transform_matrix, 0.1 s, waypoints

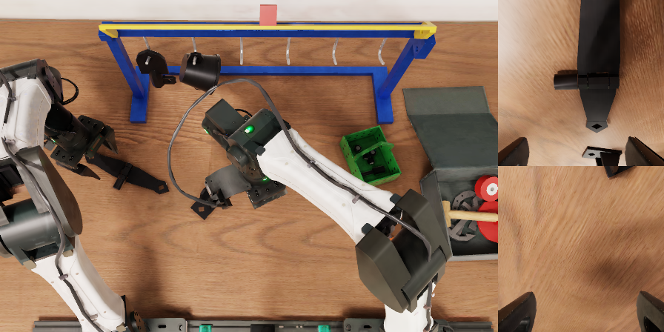R 289 13 116, 6 -3 -100, 90 43 4, 67. L 340 332 92, -17 -27 -95, 89 -45 -3, 61. Camera 42 35 898, 34 -1 -94, 0 -100 0
right matrix: -0.432 0.900 0.063 0.289 0.900 0.435 -0.033 0.013 -0.058 0.042 -0.997 0.116; gripper: 0.067
left matrix: 0.418 0.893 -0.169 0.340 0.852 -0.450 -0.270 0.332 -0.317 -0.031 -0.948 0.092; gripper: 0.061

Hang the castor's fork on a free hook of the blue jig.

right matrix: -0.632 0.775 0.025 0.289 0.775 0.632 0.003 0.068 -0.014 0.021 -1.000 0.116; gripper: 0.066
left matrix: 0.430 0.891 -0.145 0.359 0.840 -0.454 -0.298 0.369 -0.332 0.006 -0.943 0.093; gripper: 0.062
